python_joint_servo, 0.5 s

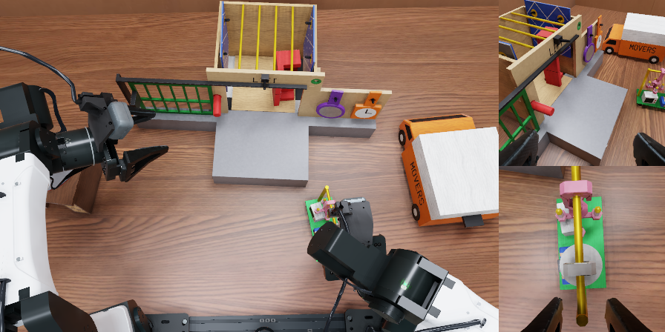R joints 55 51 38 -60 19 46, 151 -136 119, 44 5 -90, 9 -100 0, 30. L joints 17 84 70 -62 69 75, 311 182 266, 35 -87 -34, -93 -38 1, 60. Camera 32 31 893, 33 0 -94, -2 -100 0
right.servo_j([0.963, 0.888, 0.666, -1.039, 0.332, 0.811])
right.gripper.move(0.030)
left.servo_j([0.293, 1.470, 1.229, -1.086, 1.206, 1.304])
left.gripper.move(0.060)

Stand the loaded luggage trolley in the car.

right.servo_j([0.948, 0.892, 0.647, -1.016, 0.304, 0.765])
left.servo_j([0.293, 1.469, 1.230, -1.086, 1.206, 1.304])
